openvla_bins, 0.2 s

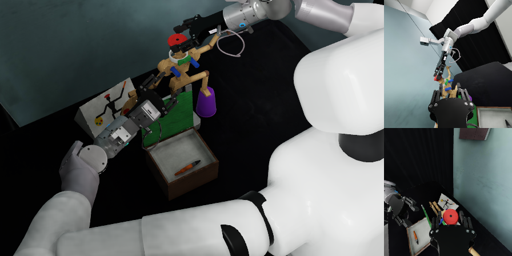R -35 -222 1177, -85 25 46, 8 -80 59, 59. L -56 -100 1114, 61 -66 43, 68 72 14, 49. Camera 1118, 1 -62 -79

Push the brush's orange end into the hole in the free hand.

129 128 128 128 128 128 206 128 128 128 128 128 128 179
